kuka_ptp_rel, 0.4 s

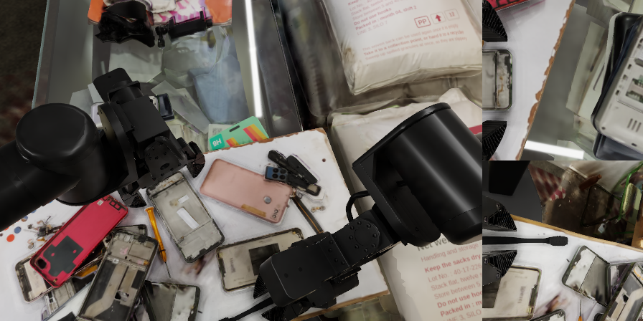R joints -63 -66 56 -160 -89 70 0, 184 -56 18, 0 54 -84, 100 0 0, 23. L joints -95 26 -98 -98 173 10 81, 437 17 3, 7 1 -100, 14 -99 0, 93. Camera 148 6 621, 41 -19 -89, -43 -90 0

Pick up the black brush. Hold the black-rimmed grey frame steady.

R: PTP_REL {A1 0.16, A2 -0.17, A3 -0.13, A4 -0.10, A5 0.71, A6 -0.26, A7 0.76}
R: GRIP(0.0)
L: PTP_REL {A1 -0.04, A2 0.18, A3 0.14, A4 -0.20, A5 0.16, A6 -0.31, A7 0.20}
L: GRIP(62.8)
